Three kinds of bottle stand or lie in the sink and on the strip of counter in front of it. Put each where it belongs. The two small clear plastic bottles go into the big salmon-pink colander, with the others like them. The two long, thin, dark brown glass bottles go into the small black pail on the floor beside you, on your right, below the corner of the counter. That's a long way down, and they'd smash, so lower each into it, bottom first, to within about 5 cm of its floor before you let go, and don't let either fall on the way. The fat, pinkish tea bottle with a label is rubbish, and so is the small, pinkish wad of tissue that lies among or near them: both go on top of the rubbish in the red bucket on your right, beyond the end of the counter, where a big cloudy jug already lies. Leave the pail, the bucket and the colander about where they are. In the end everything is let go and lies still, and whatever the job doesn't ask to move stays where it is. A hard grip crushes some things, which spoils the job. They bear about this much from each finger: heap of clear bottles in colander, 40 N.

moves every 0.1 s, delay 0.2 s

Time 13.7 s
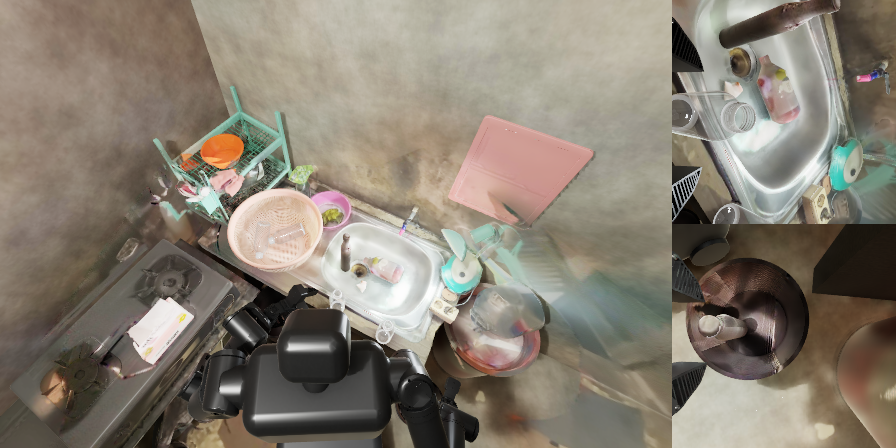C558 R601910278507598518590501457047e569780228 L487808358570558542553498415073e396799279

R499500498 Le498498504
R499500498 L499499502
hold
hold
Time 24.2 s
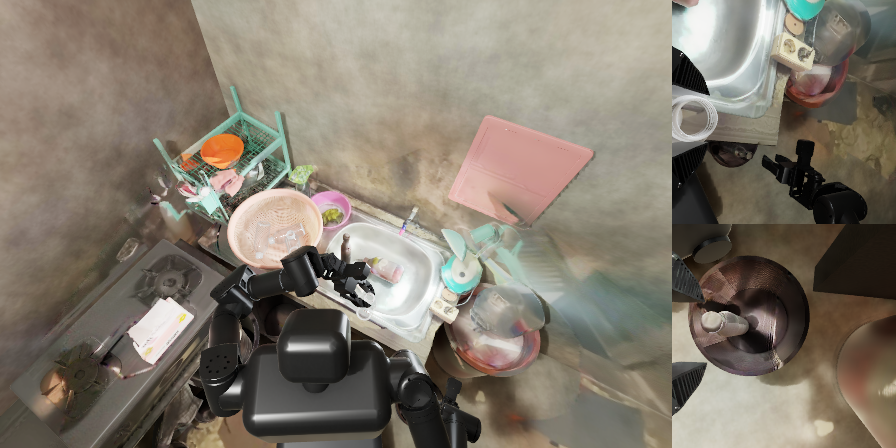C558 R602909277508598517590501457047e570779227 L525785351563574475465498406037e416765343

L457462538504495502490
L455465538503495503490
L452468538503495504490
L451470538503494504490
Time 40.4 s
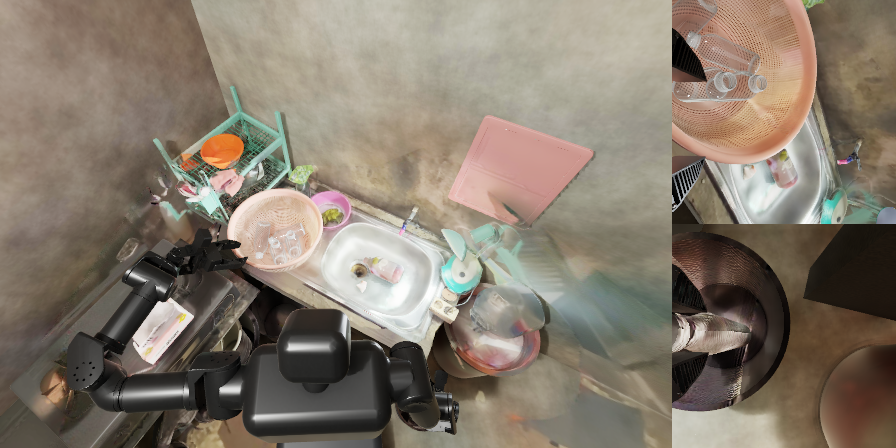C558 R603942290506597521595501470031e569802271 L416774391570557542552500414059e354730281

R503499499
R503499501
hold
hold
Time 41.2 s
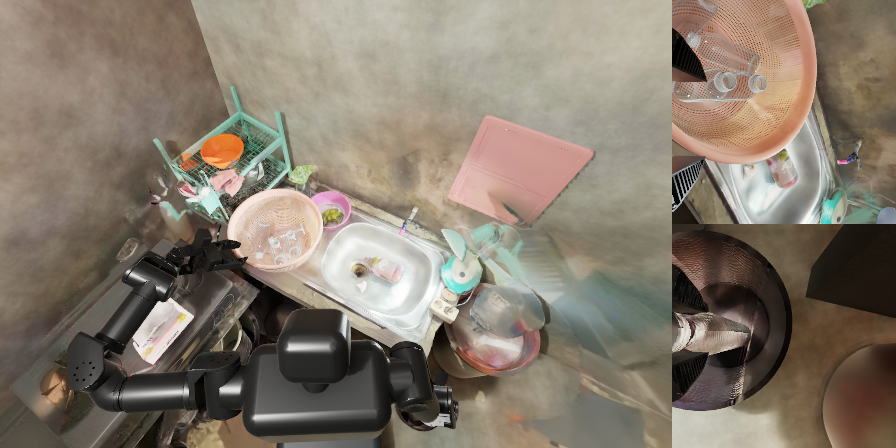C558 R603942290506598520595501469031e569802276 L416774391570557542552500414059e354730281

hold
R500500500500501500517
R500500500500501500517
R500500499500500500513
R499501497500500500505
R499501498
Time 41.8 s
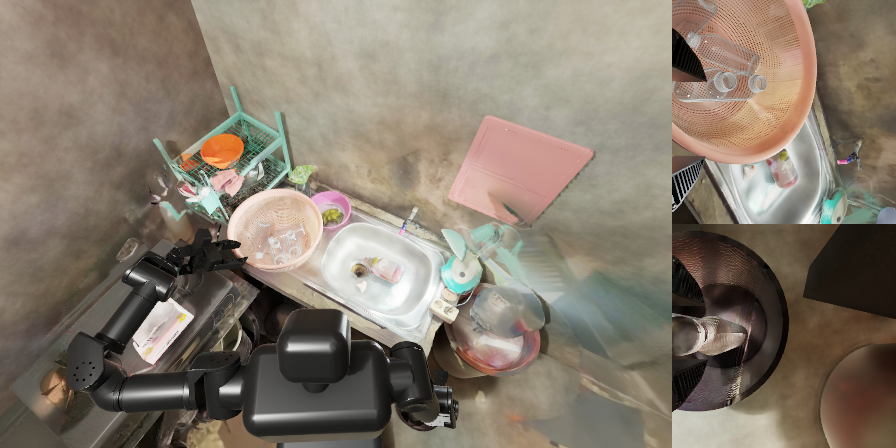C558 R603942291506598521595501469042e569802276 L416774391570557542552500414059e354730281

hold
hold
R499486497
R498472494502499500500
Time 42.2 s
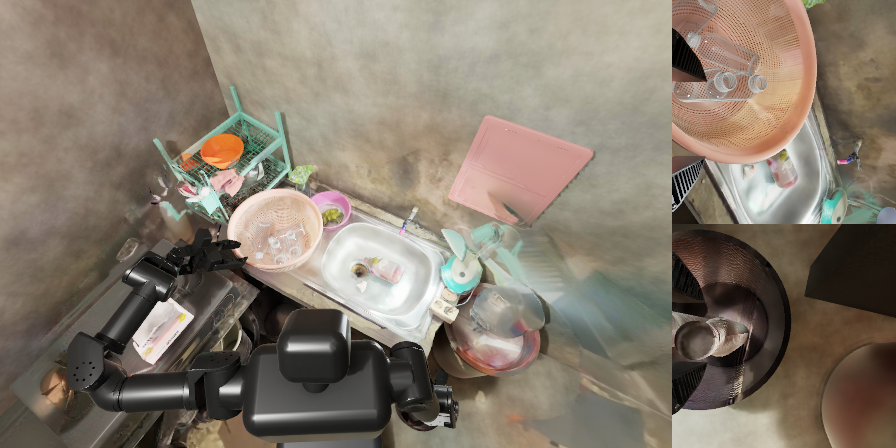C558 R604942290506598521595500469047e569802274 L416774391570557542552500414059e354730281

R497453490505497500500e498471403
R497442489507496500500e501462412
R498433487510494499500e503453421
R501432485511492499500
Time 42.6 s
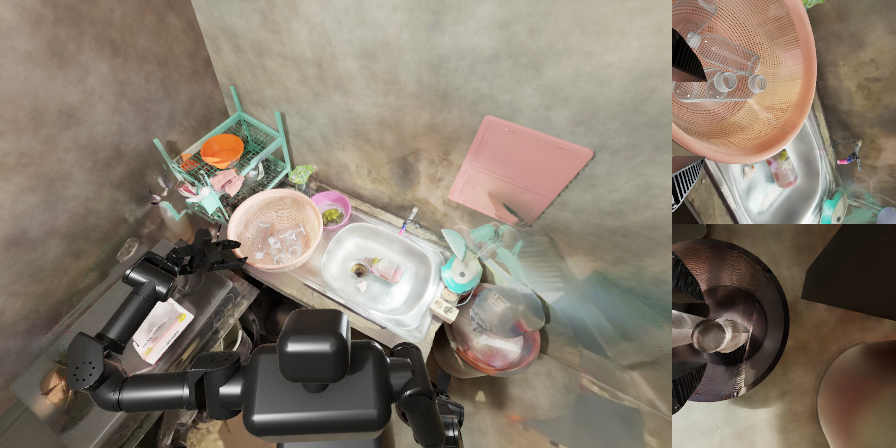C558 R603932289506597524595502470047e569795251 L416774391570557542552500414059e354730281

R501433485513492499500
R502433487514492499500
R499434488514492500500
R498433492515491500500e503450472
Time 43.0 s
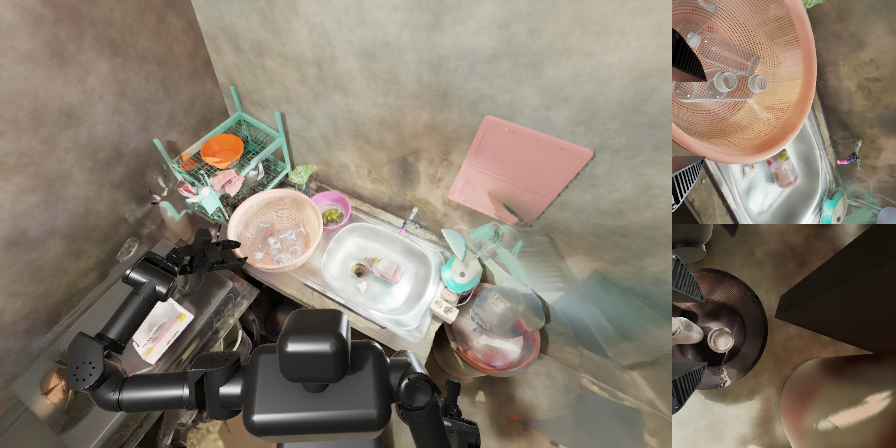C558 R603904285502591542598506481047e570776225 L416774391570557542552500414059e354730281

R496433497516490500500e505453479
R493435499516489500500
R490437509516489501500
R488439515516489501500e505470493
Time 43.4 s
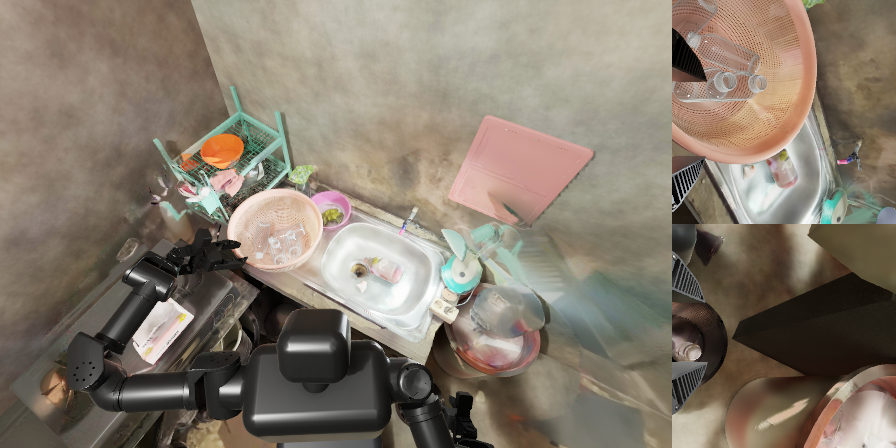C558 R601875284493578563599510498047e571757214 L416774391570557542552500414059e354730281

R484443527516489501500e511475498
R479450532514488502500
R475458543512488501507
R474464548511489500507
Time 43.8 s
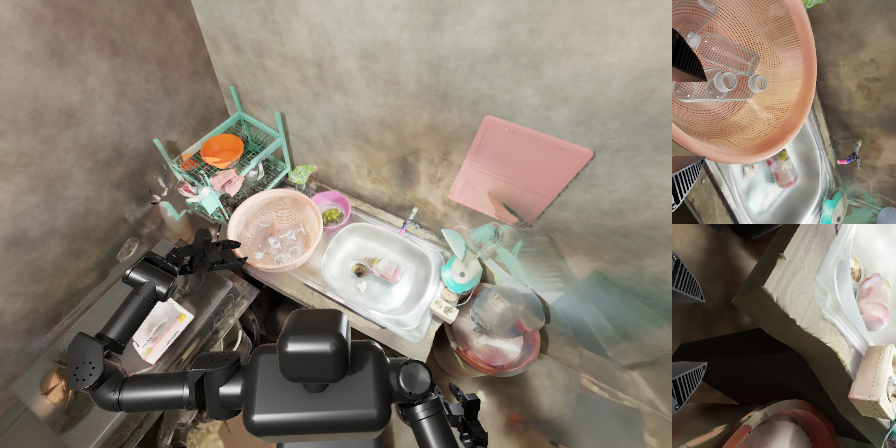C558 R594850293480561577598511517047e573746211 L416774391570557542552500414059e354730281

R471471554510489500509
R471477556508490499506
R469481560507490499508
R469486560506490499506
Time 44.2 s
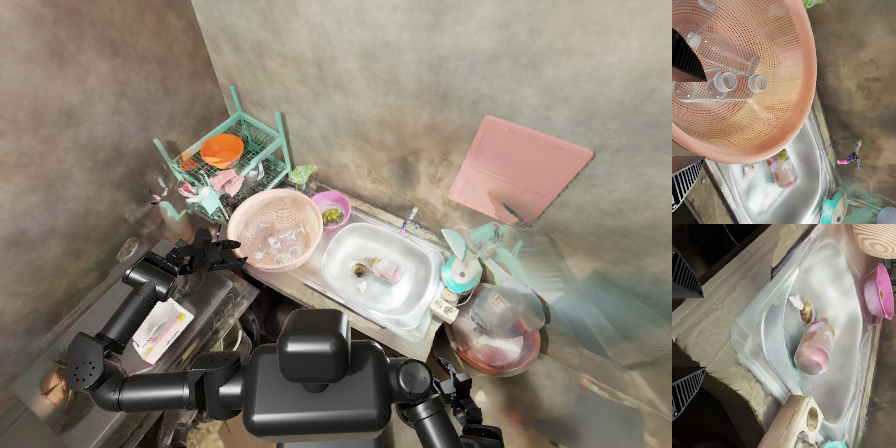C558 R583837313467549580594509534055e578746214 L416774391570557542552500414059e354730281

R468491561506490498508
R467495560505491498505
R467499560503491498507
R467502561502490497505
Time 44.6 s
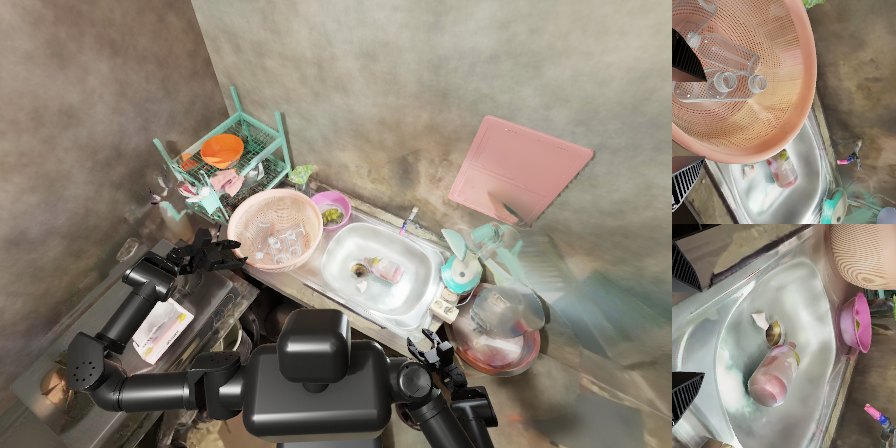C558 R570833337457544579588504547063e587754222 L416774391570557542552500414059e354730281

R468507561501490497507
R468512560500490497505e515540554
R470519557498491495505e509539558
R471522556497491495500
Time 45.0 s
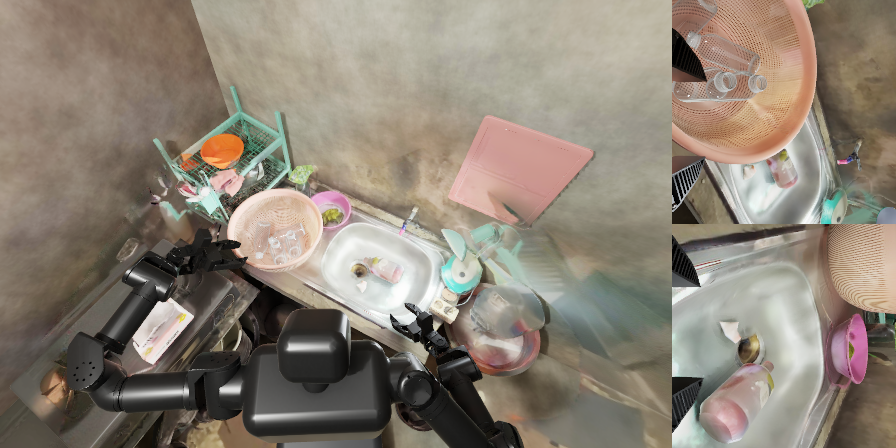C558 R556836361448546572581500558070e597768241 L416774391570557542552500414059e354730281

R473529551495491494500
R475535547493491493500
R477541539491491492500
R480545534490492492500
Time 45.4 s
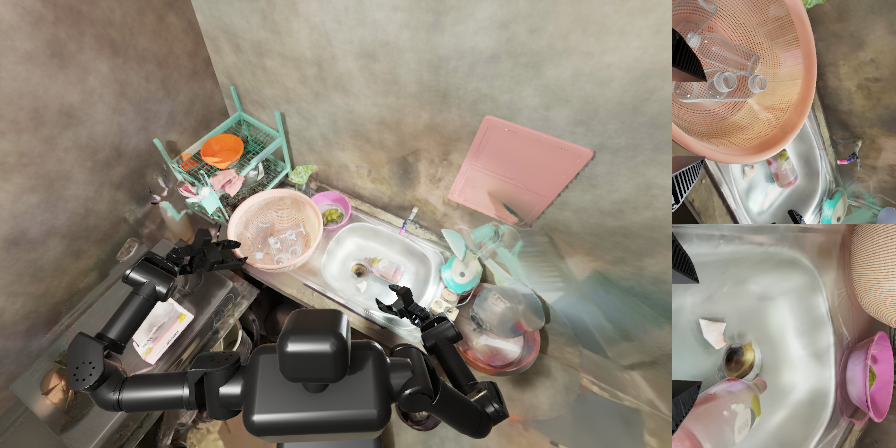C558 R545845380444554563574498567074e598781263 L416774391570557542552500414059e354730281

R485541522490494493500
R491535514492495494500
R496520506496497497500
R499506502
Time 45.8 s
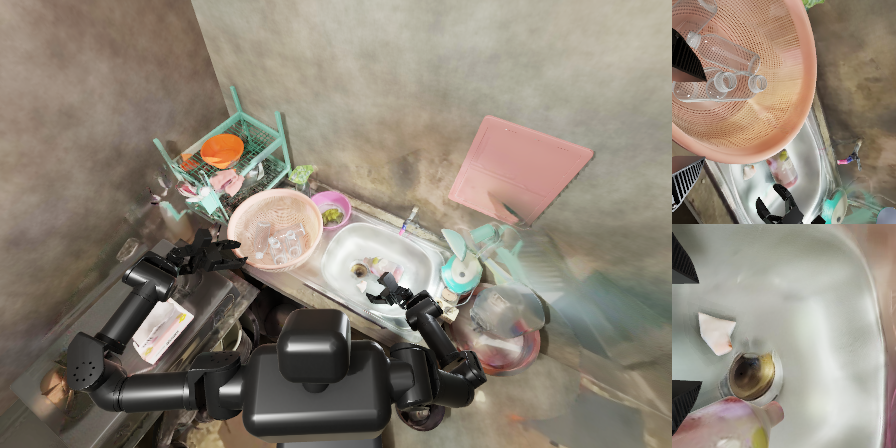C558 R536864393445569547565500576074e592789286 L416774391570557542552500414059e354730281

hold
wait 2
R498503502496501496500
R497505503492502492500
R489506509491502489500
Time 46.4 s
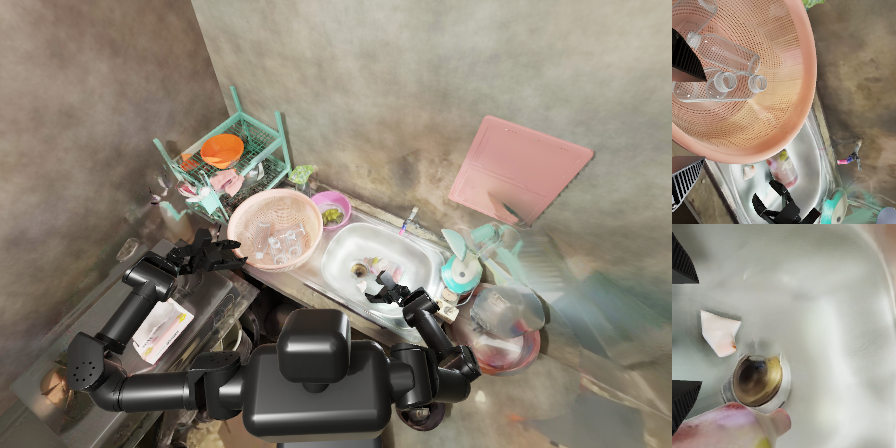C558 R536868393447573543564501577074e589790291 L416774391570557542552500414059e354730281

R486511511490503487500
R481516515491502490500
R482521517493502492500
R486521514496501495494
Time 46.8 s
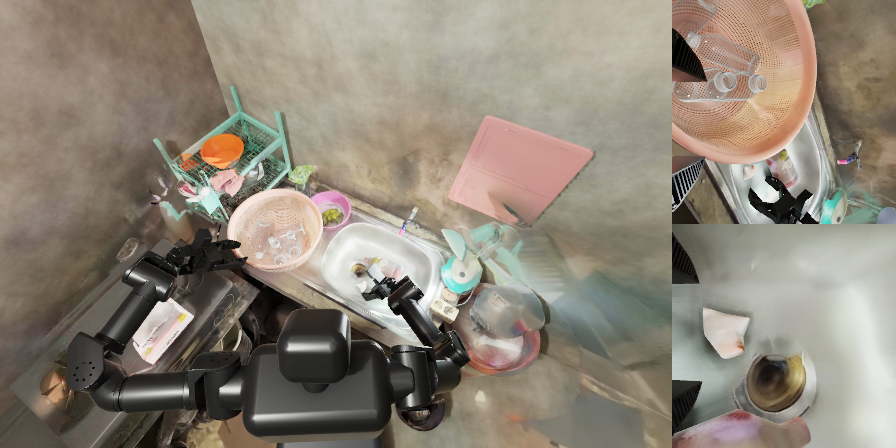C558 R533873396462586534567501574074e583792301 L416774391570557542552500414059e354730281

R488517511498500498494
R495511506499500499460
R497504503500500500460
R500501501500500500466
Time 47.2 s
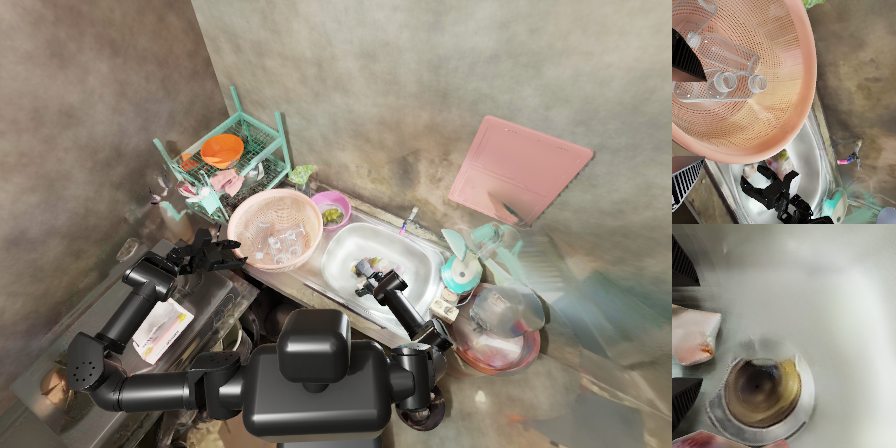C558 R528880401468590529568501573066e573793311 L416774391570557542552500414059e354730281

R499500501500500500484
R499500501500500500491
R499500500500500500491
R499500500500500500491
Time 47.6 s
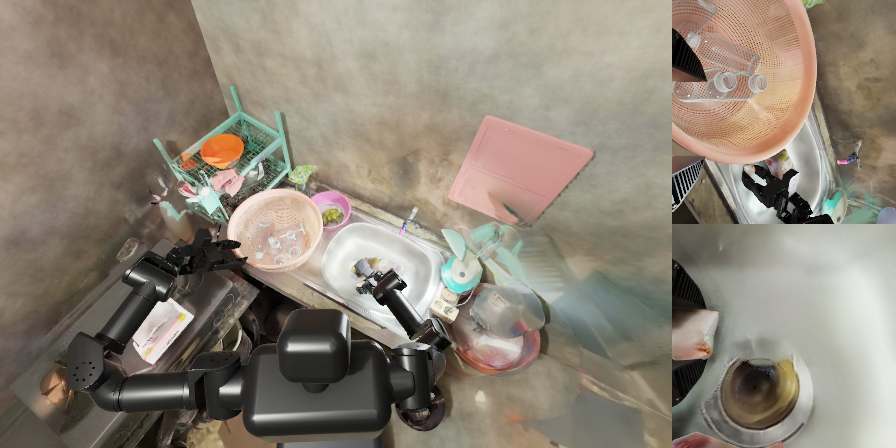C558 R527881401468590529568501573037e572793312 L416774391570557542552500414059e354730281

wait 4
R502483497501501500508
R504467494501501501500
R514452487503503503500
R522445478504505503500
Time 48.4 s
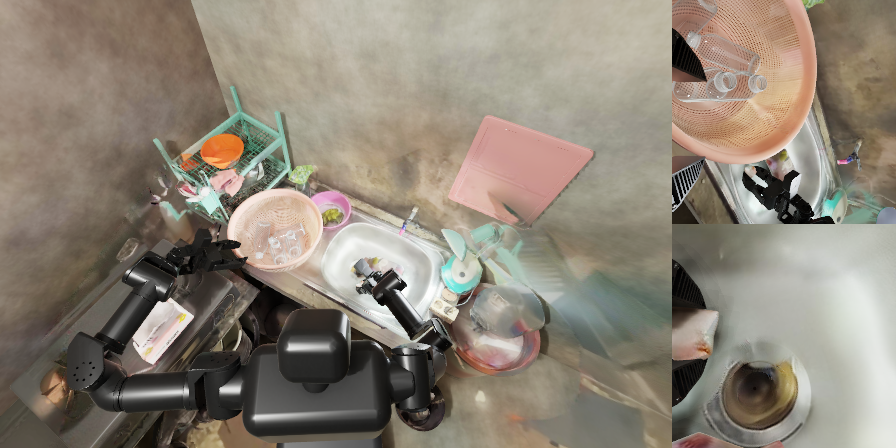C558 R527879400468590529569501573037e573793311 L416774391570557542552500414059e354730281

R530448470505506503500
R532451467505507504500
R538457462504509503500
R539458462504509502500
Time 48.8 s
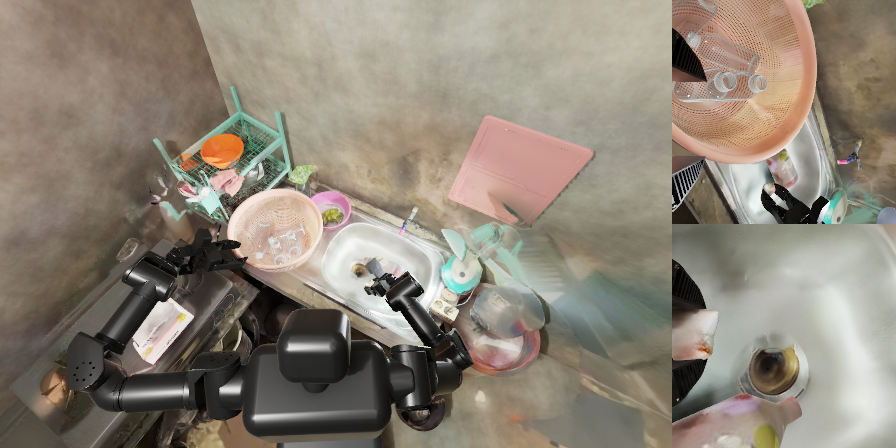C558 R537856391466587537574500567037e586791296 L416774391570557542552500414059e354730281

R541462459504509502500
R543463459504510502500
R545467457502511501500
R545468458502511501500
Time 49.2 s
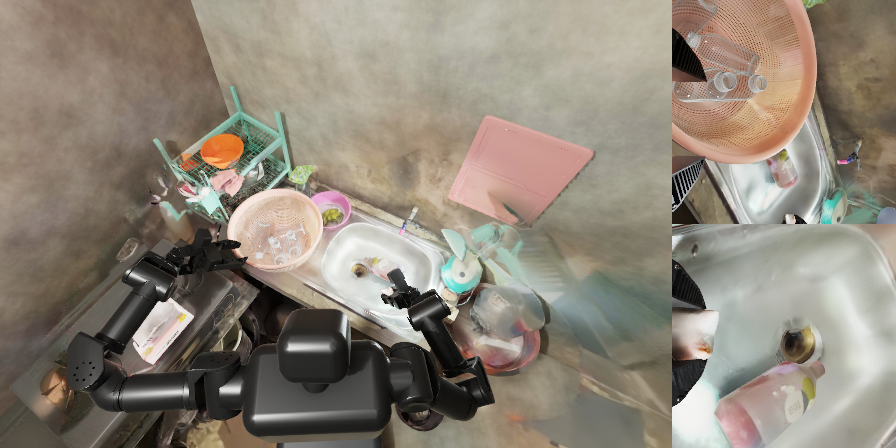C558 R553839375468583546582500557037e594787273 L416774391570557542552500414059e354730281

R546473457501511501500
R548477455501512500500
R550484454500513500500
R551491453500514500500
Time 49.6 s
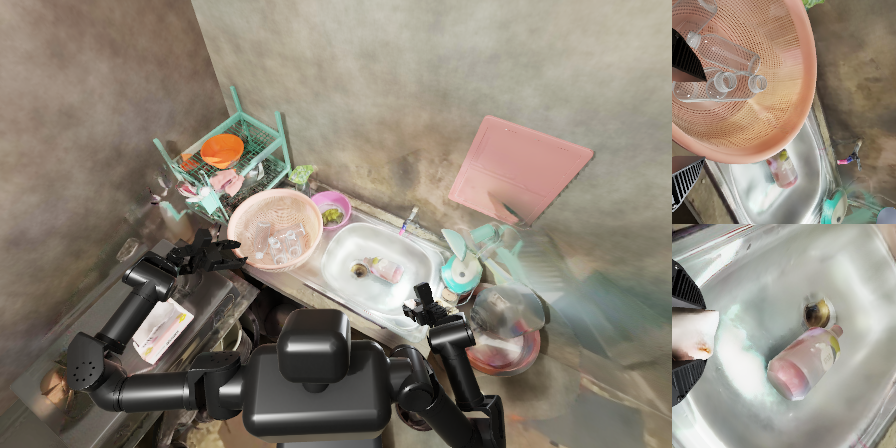C558 R571827358474581552590501543037e592780249 L416774391570557542552500414059e354730281

R552502453500515500500
R552511453499515500500
R550523455498515500500
R549530459498515500500
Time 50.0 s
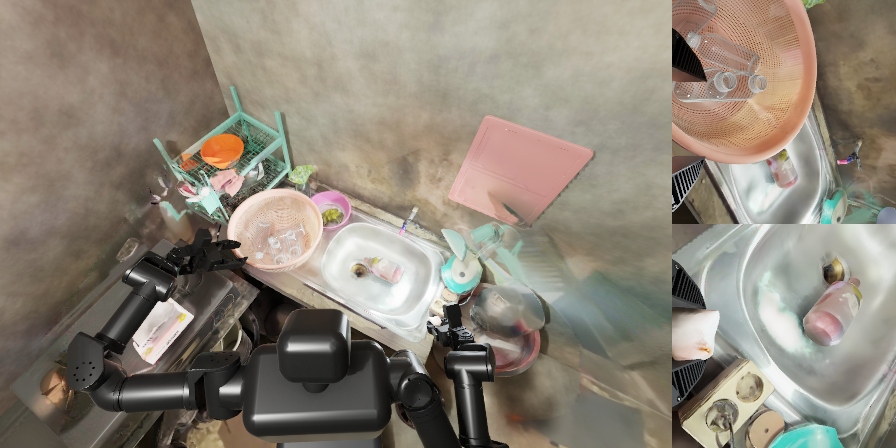C558 R589825342482580557596502527037e582773230 L416774391570557542552500414059e354730281

R546538464498515501500
R546541468498515501500
R545545476499515501500e499507505
R546547483500516501500e506512511
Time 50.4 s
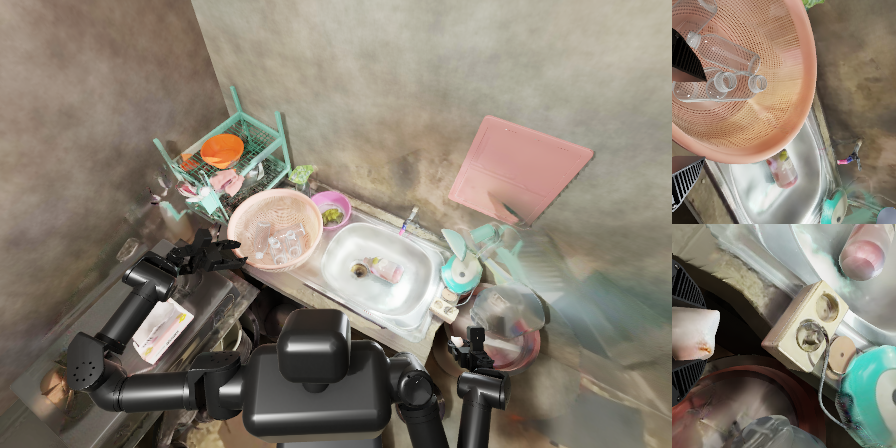C558 R613838324496582557600502503037e572771222 L416774391570557542552500414059e354730281

R546548494500515501500
R547547503500515500500
R547543517500515500500
R547540526501515500500
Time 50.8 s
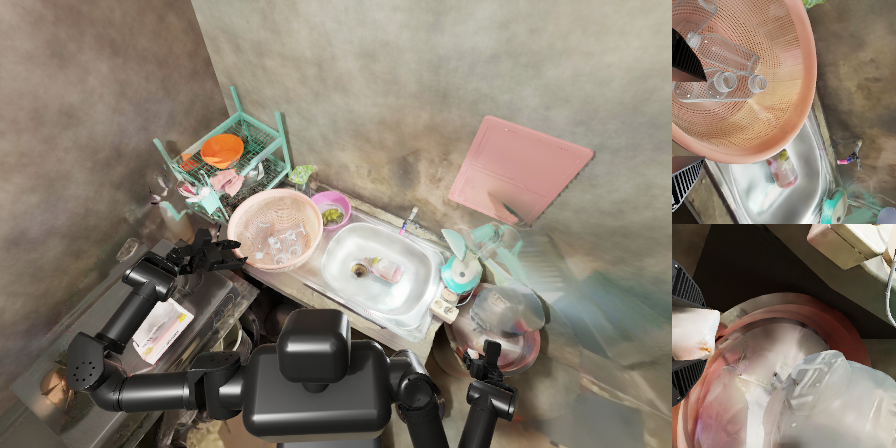C558 R632858319509582556598503480037e573778228 L416774391570557542552500414059e354730281

R546536535502514499500
R544536538501514499500
R539535540501512499500
R535535540501511499500
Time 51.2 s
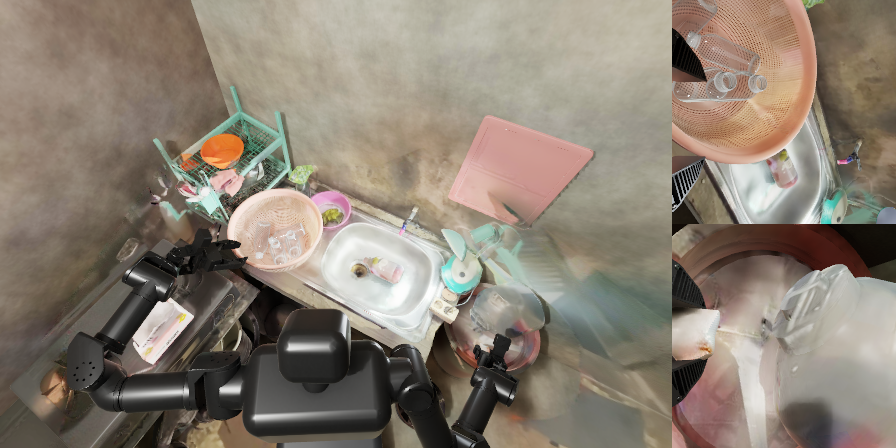C558 R651875329522582553591502459037e579789248 L416774391570557542552500414059e354730281

R525535530501509499500
R518532524501506499500
R510530513500503500500
R506524509
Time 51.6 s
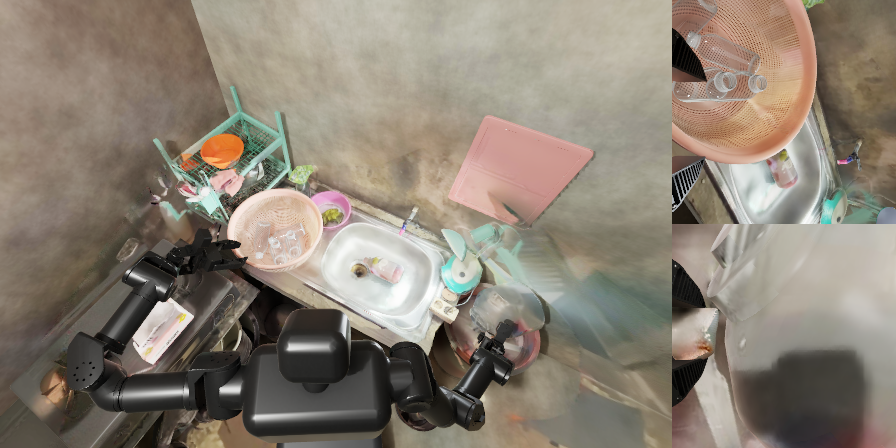C558 R664890343531581550585500447036e585794272 L416774391570557542552500414059e354730281

R502515502500501501522
R500505500500501501522
R502499500500501500517
R503498501500500499507
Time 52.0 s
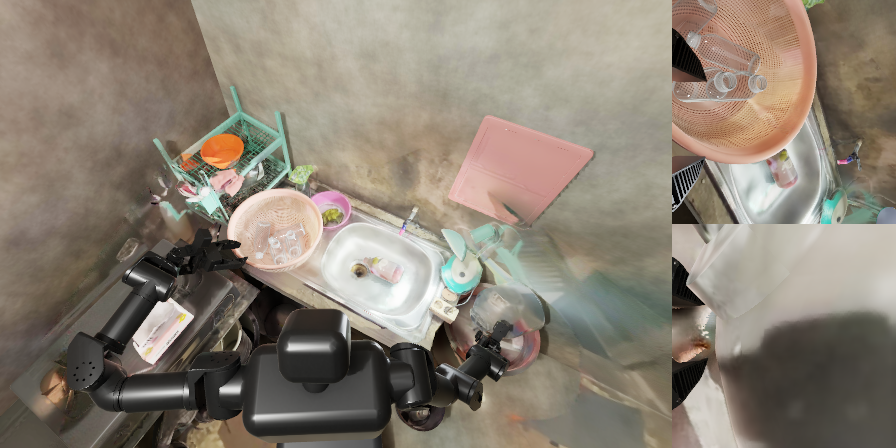C558 R665898346532581550583501445045e588792286 L416774391570557542552500414059e354730281

R502498501
R502499500
hold
hold
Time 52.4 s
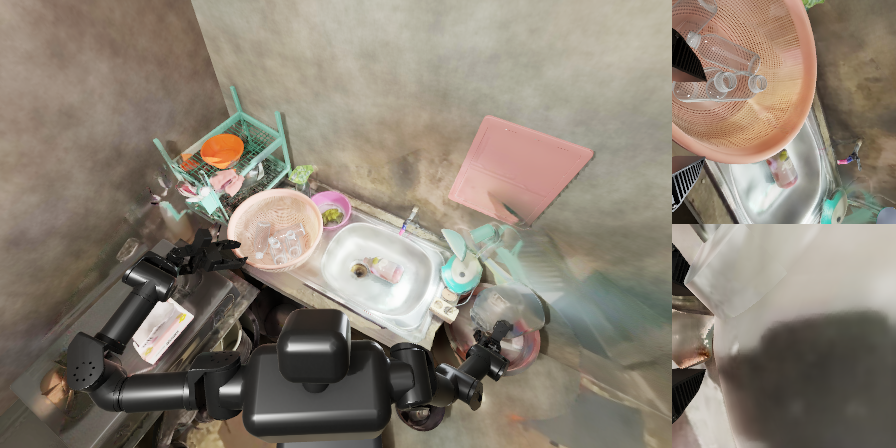C558 R666898346532581550583500445057e588792287 L416774391570557542552500414059e354730281

hold
hold
R496485497
R492471493501498500500
R489459490503495499500
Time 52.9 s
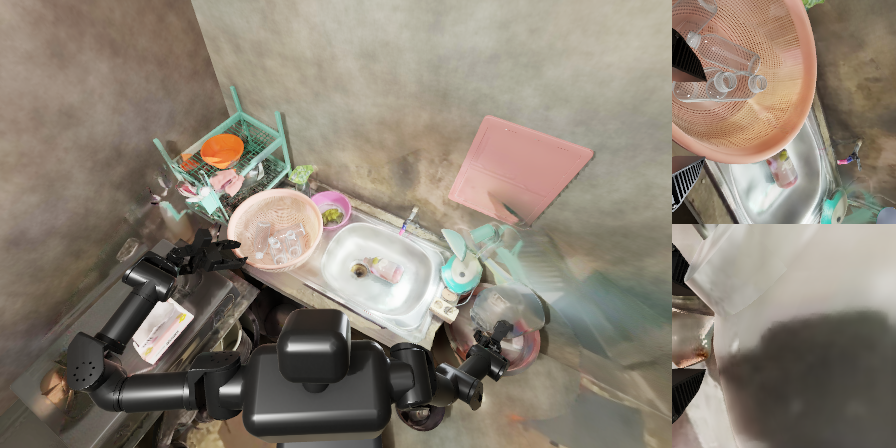C558 R666897346532581549583500445057e587792284 L416774391570557542552500414059e354730281

R488453491503493498500
R484444494504490498500
R481438496505487498500
R479436499506485497500
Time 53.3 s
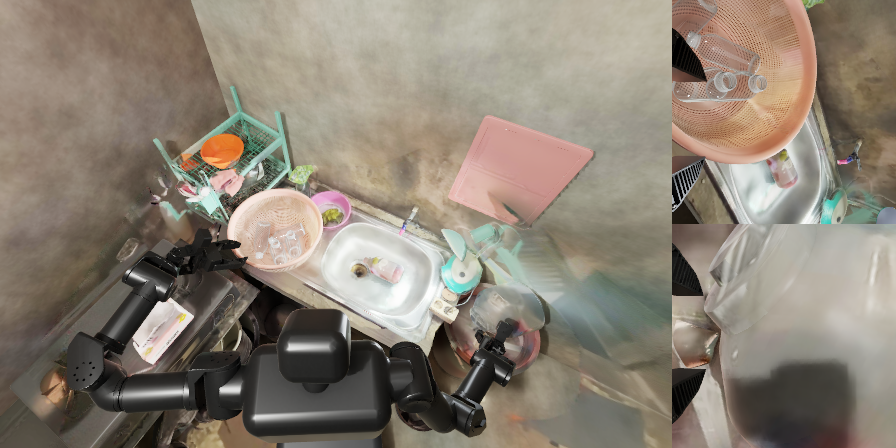C558 R660880344529579555588502452057e583793264 L416774391570557542552500414059e354730281

R477437501506484497500
R474439503506483498500
R473440505507482498500
R470442510507480498505
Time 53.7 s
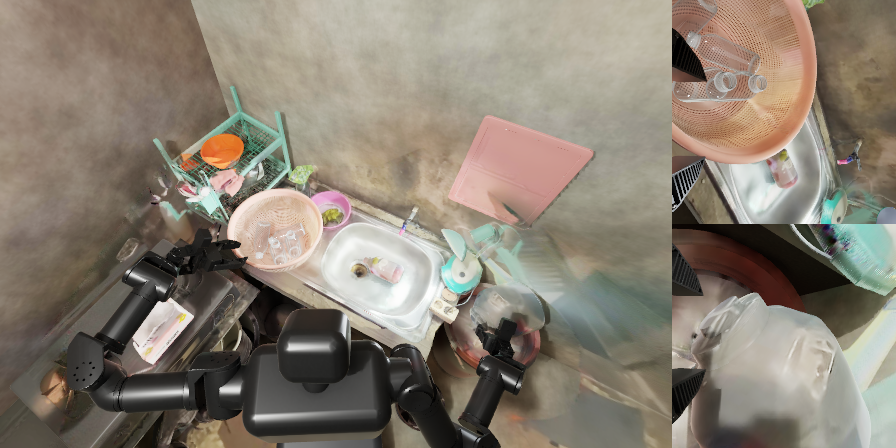C558 R652857345518573566595503470057e583788248 L416774391570557542552500414059e354730281

R468443513506479498505
R462449517506478498509
R457455520505477499507
R450469524504477499510
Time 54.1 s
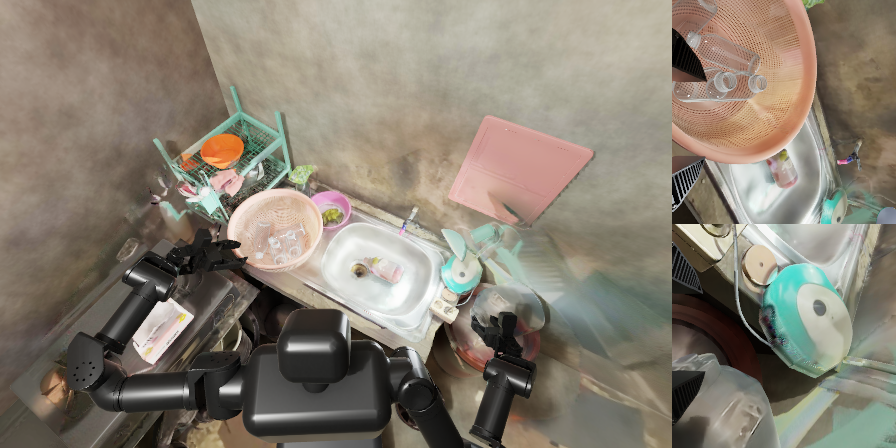C558 R636830350495565576600503504061e586778239 L416774391570557542552500414059e354730281

R447478528503477497508e513496509
R442497529501479497511
R442506533500480496508
R443518532498482495510
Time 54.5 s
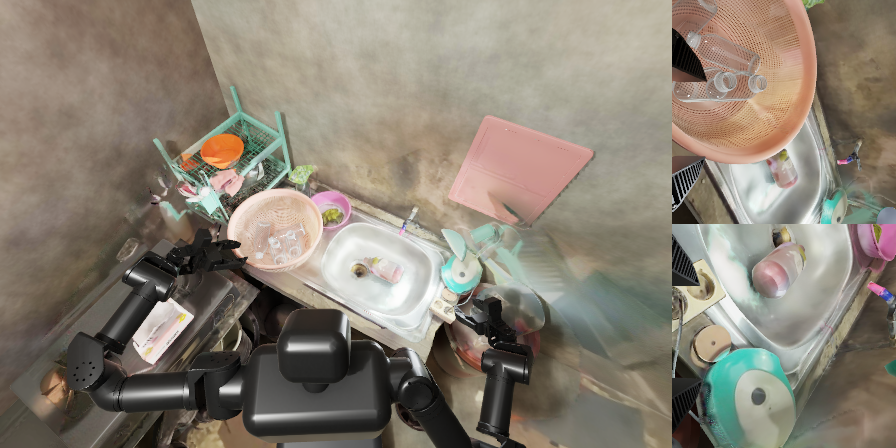C558 R615819360472562573593499537072e591774240 L416774391570557542552500414059e354730281

R445523533497484494507
R447530533495486494510
R450532534495487493507
R457533532494488493510
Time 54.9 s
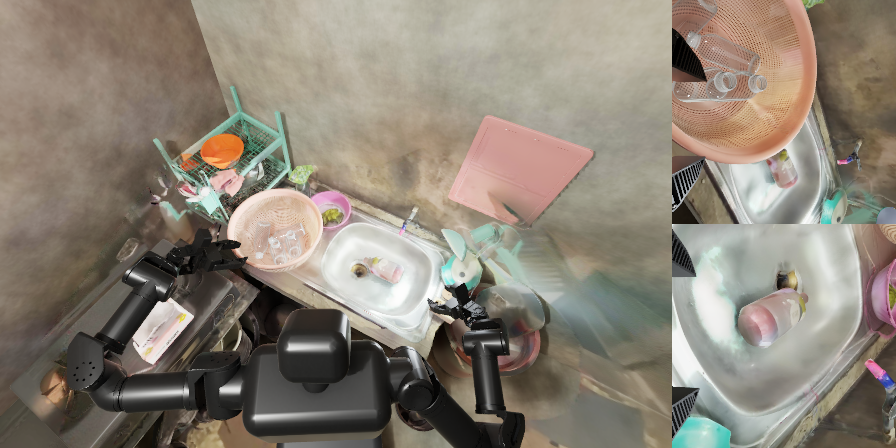C558 R595825371461566564582494557082e598774249 L416774391570557542552500414059e354730281

R462532531493490492507
R470529529492492492505
R473525527492492492500
R479523527492492491500
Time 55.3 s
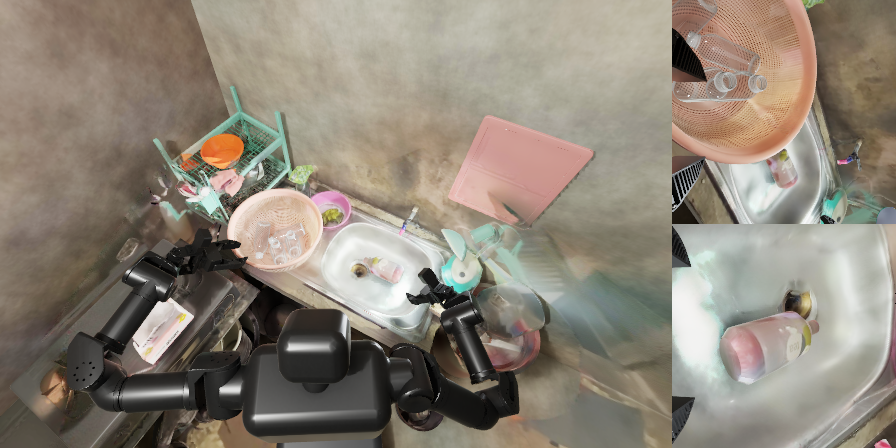C558 R575839386459577550570490571093e604775272 L416774391570557542552500414059e354730281

R480522528492492491500
R485520531490493490500
R485520533489493489500
R490515535488492487500
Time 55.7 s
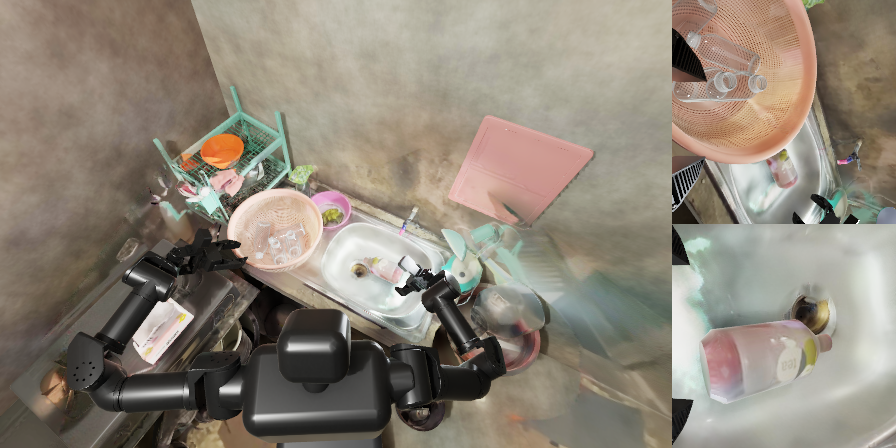C558 R567850396466587535560491580094e601777294 L416774391570557542552500414059e354730281

R495512534487492486500
R501506530490494488500
R503503523491495490500
R503501511495497495500
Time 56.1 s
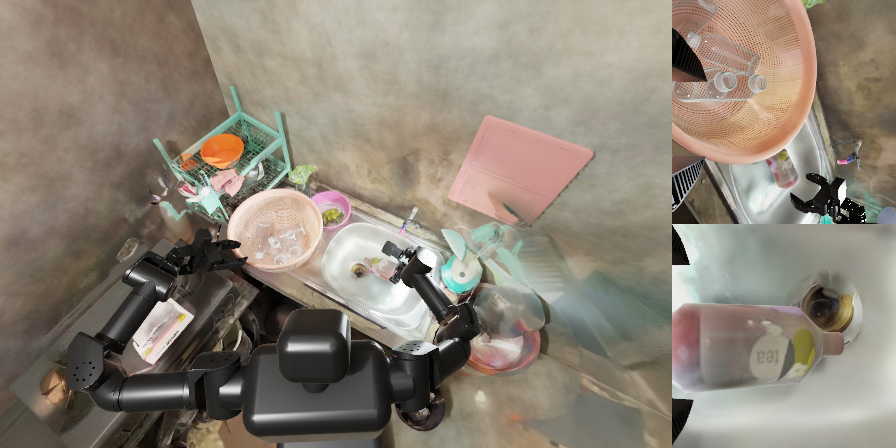C558 R563856408479596518550495587094e591777317 L416774391570557542552500414059e354730281

R500499505
hold
hold
hold
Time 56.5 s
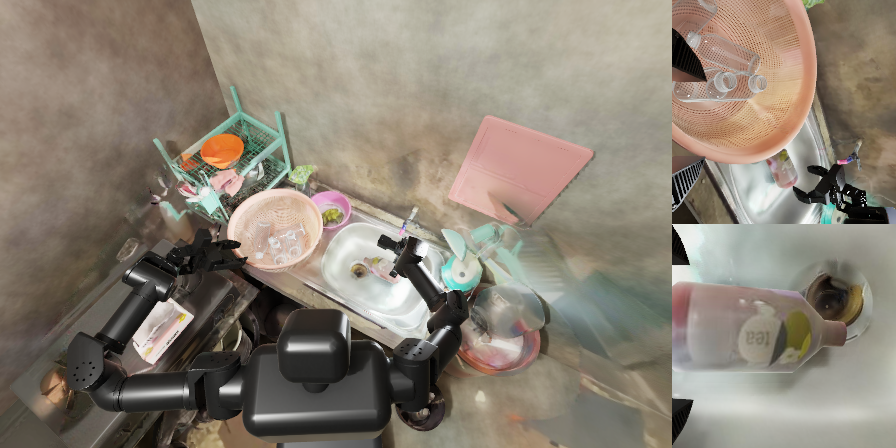C558 R564856414487599510545497589094e583774328 L416774391570557542552500414059e354730281

hold
R493509502500502500500
R487518504500504499500
R481523506
R483525508499502500500
R484524510
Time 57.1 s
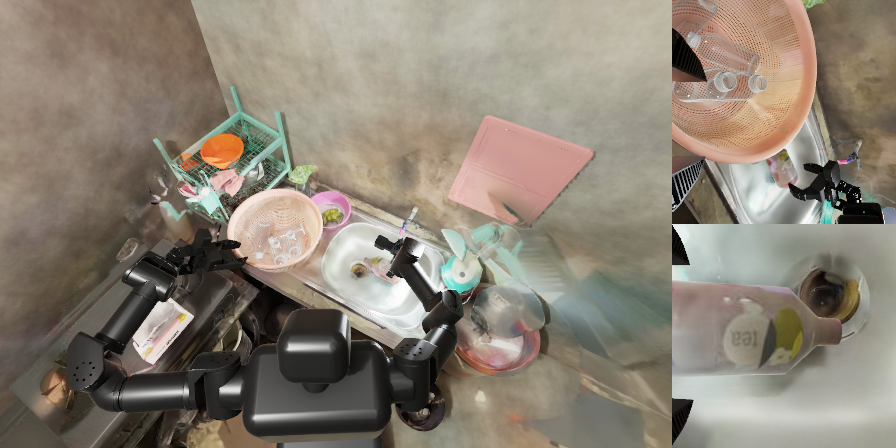C558 R561860415488599511548497588094e580775329 L416774391570557542552500414059e354730281

R483523510
R487519508
R490515506
R496509504500501500486
